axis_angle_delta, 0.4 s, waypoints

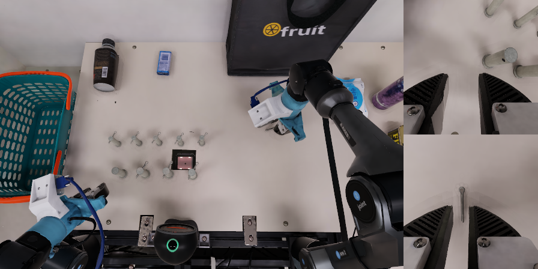R 339 -231 35, -5 -2 -100, 94 33 -5, 17. L 145 257 61, 54 -10 -84, 25 -93 27, 32. Camera 107 -24 691, 29 1 -96, 1 -100 -1

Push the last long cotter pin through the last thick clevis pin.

right position: -0.6 1.6 -1.2; rotation: 0.48 -0.14 -0.87 0.5; gripper: 1.8
left position: 0.0 0.0 0.0; rotation: -0.36 0.90 -0.26 0.1; gripper: 3.3
